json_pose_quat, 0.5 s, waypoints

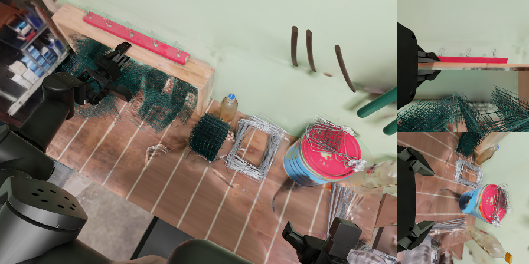R 258 -216 179, 56 12 -82, 17 -98 -2, 107. L 513 547 217, 100 -9 -1, -1 1 -100, 16. Camera 137 65 903, 30 16 -94, 47 -88 0
{"right": {"position": [0.258, -0.216, 0.179], "rotation": [0.036, -0.951, -0.080, -0.296], "gripper": 0.107}, "left": {"position": [0.513, 0.547, 0.217], "rotation": [0.477, -0.478, 0.525, -0.518], "gripper": 0.016}}

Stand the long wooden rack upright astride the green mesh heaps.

{"left": {"position": [0.515, 0.547, 0.216], "rotation": [0.479, -0.479, 0.522, -0.518], "gripper": 0.000}}
